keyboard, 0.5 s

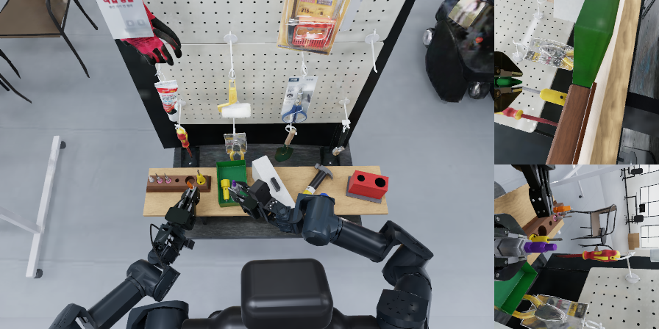R -59 1020 419, -71 36 60, 64 0 77, 20. L -200 1067 430, 34 1 94, -91 25 33, 12. Camera 1322, -2 90 44, 100 2 0

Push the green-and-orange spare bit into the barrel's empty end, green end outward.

R> x20 L> d32 f1 s14 i4 e9 j10 x12
